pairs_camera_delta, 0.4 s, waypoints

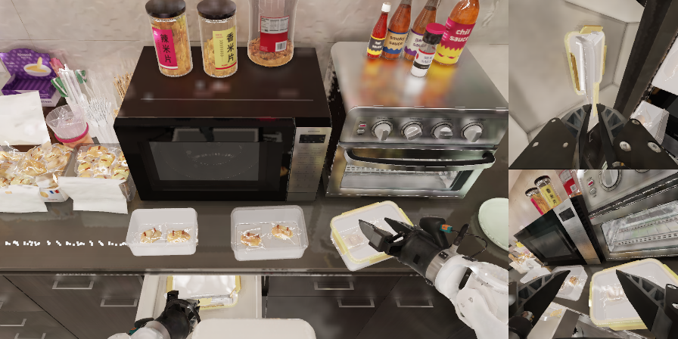R 274 117 803, -47 -39 79, 85 3 52, 76. L -143 341 891, 36 -6 93, -5 -100 -5, 7. Camera 854, 1 -66 -75

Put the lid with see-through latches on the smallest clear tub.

R: position x=-20 y=+14 z=-3 rotation rx=+3.6 ry=-2.0 rz=+1.2 | L: position x=+1 y=-3 z=-29 rotation rx=+3.2 ry=+7.3 rz=-0.8 grip=-7
